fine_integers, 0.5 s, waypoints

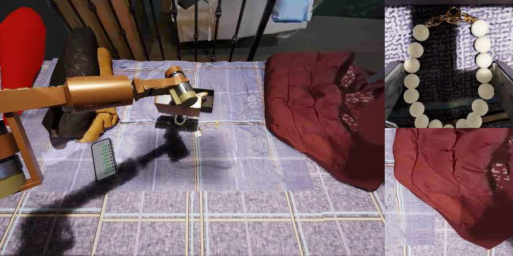R 428 -460 327, 28 0 -96, 2 -100 1, 84. L 509 51 22, 16 1 -99, -11 -99 -3, 49. Camera 170 2 586, 45 0 -89, 0 -100 0
42824,-45984,32685,31049,396,4397,8379,50945,5056,2193,-31035,1815,-2536,4883

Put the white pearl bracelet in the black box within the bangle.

42917,-46186,32779,31049,394,4394,8379,51771,4939,9320,-30991,4432,-3639,4615
